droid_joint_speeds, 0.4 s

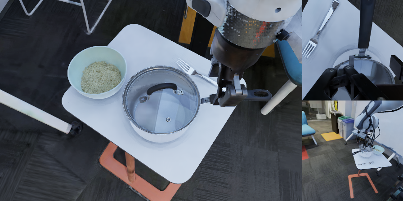R joints 18 51 -32 -98 36 139 58, 651 -119 162, 0 0 -100, 100 -1 0, 58. Camera 886 -256 571, -46 1 -89, 3 100 0

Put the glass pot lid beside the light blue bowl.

[-0.20, -0.06, 0.00, 0.05, -0.07, -0.07, -0.28, 0.32]
